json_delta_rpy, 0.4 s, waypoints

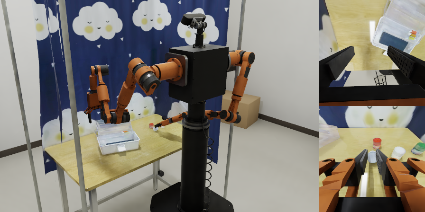R 489 -110 56, 86 4 -51, 4 -100 0, 19. L 464 403 242, 3 -1 -100, 1 -100 1, 73. Camera -1038 1140 935, 72 -60 -34, -64 -77 0

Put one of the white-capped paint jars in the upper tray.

{"right": {"position": {"x": 17.0, "y": -1.1, "z": 1.6}, "rotation": {"roll": -0.1, "pitch": -0.4, "yaw": -0.1}, "grip": 0.29}, "left": {"position": {"x": 0.0, "y": 0.9, "z": 0.2}, "rotation": {"roll": 0.1, "pitch": 0.0, "yaw": 0.0}}}
